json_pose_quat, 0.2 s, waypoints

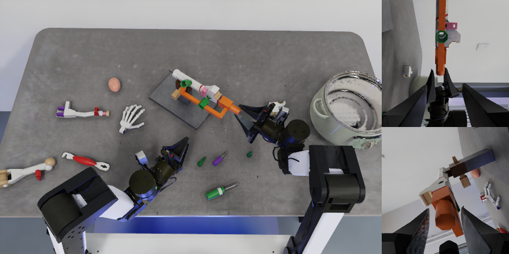R 429 -161 141, 59 81 -1, -34 24 -91, 33. L 317 4 145, 79 -61 2, 1 4 100, 38. Camera -1 4 928, 43 -2 -90, 0 -100 2
{"right": {"position": [0.429, -0.161, 0.141], "rotation": [0.699, -0.613, 0.360, -0.071], "gripper": 0.033}, "left": {"position": [0.317, 0.004, 0.145], "rotation": [0.645, 0.623, 0.323, 0.303], "gripper": 0.038}}

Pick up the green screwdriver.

{"right": {"position": [0.414, -0.179, 0.142], "rotation": [0.681, -0.629, 0.367, -0.076]}, "left": {"gripper": 0.039}}
